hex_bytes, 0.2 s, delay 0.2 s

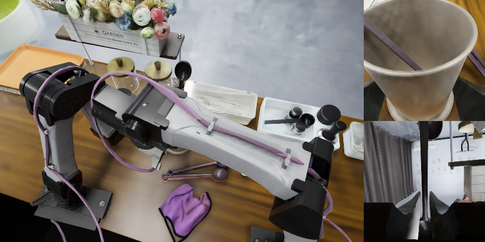R -8 423 335, 23 64 73, -93 -8 36, 11. L -17 642 339, 97 6 -22, -22 1 -98, 84. Camera 694, 0 85 52, 100 0 0

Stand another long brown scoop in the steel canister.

9248058B780E80A7F3FFF8008008008008008003C6
